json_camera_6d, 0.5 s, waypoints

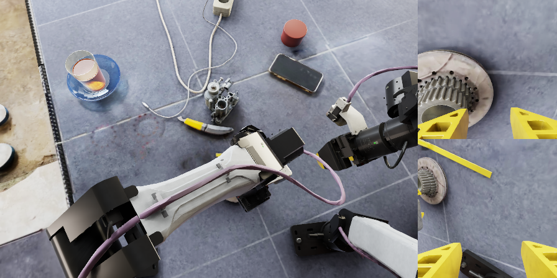R 265 40 599, -46 33 82, 82 -20 54, 49. L 87 126 636, 9 43 90, 49 76 -42, 35. Camera 694, 0 -30 -95
{"right": {"position": [0.265, 0.040, 0.599], "rotation": [-0.337, -0.925, 0.177, 0.821, -0.196, 0.537], "gripper": 0.049}, "left": {"position": [0.087, 0.126, 0.636], "rotation": [0.865, -0.480, 0.145, 0.494, 0.764, -0.416], "gripper": 0.035}}

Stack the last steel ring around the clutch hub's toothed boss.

{"right": {"position": [0.265, 0.040, 0.599], "rotation": [-0.338, -0.925, 0.175, 0.820, -0.198, 0.536], "gripper": 0.049}, "left": {"position": [0.080, 0.118, 0.611], "rotation": [0.865, -0.482, 0.137, 0.494, 0.771, -0.403], "gripper": 0.034}}
